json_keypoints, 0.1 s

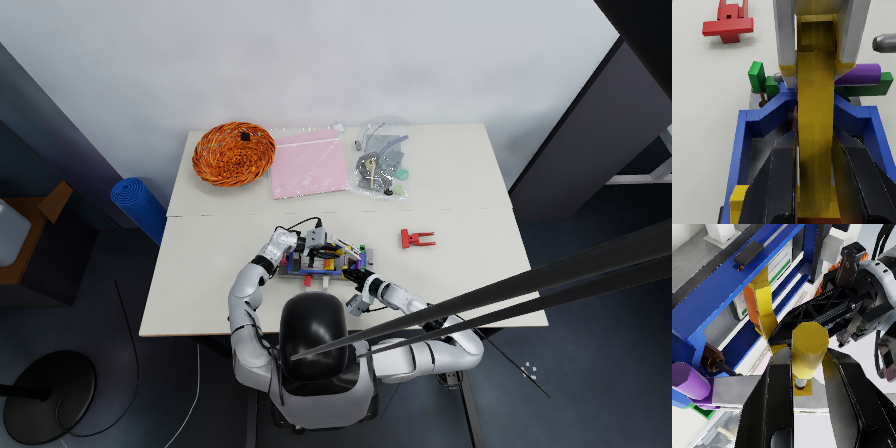R 254 -66 133, 60 65 -47, 4 56 83, 13. L 330 -41 97, -9 -90 -42, -99 11 -1, 14. Camera -104 -33 1046, 49 -1 -87, -5 -100 -2
{"right": {"points": [182.1, -144.3, 189.9, 252.9, -75.8, 119.5, 254.3, -57.0, 147.1]}, "left": {"points": [341.8, 67.5, 146.6, 313.5, -39.2, 96.5, 347.3, -42.8, 96.8]}}

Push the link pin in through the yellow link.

{"right": {"points": [181.8, -144.3, 189.6, 253.1, -71.9, 124.9, 253.8, -60.6, 141.4]}, "left": {"points": [342.1, 68.7, 145.5, 316.1, -37.8, 94.4, 346.1, -41.0, 94.6]}}
